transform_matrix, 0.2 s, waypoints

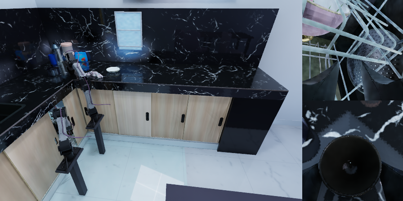R 315 -538 50, 66 -65 -38, -70 -71 0, 86. L 388 -62 -376, 95 25 -18, -31 78 -54, 36. Camera -712 956 649, 10 -85 -52, -99 -12 0
right matrix: 0.277 -0.700 0.659 0.315 -0.266 -0.714 -0.647 -0.538 0.923 0.004 -0.384 0.050; gripper: 0.086
left matrix: -0.005 -0.307 0.952 0.388 -0.572 0.782 0.249 -0.062 -0.820 -0.543 -0.180 -0.376; gripper: 0.036

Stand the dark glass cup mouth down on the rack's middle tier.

right matrix: 0.256 -0.700 0.667 0.317 -0.244 -0.714 -0.656 -0.539 0.935 0.006 -0.354 0.061; gripper: 0.087
left matrix: 0.023 -0.350 0.936 0.369 -0.500 0.807 0.314 -0.044 -0.866 -0.475 -0.156 -0.350; gripper: 0.030
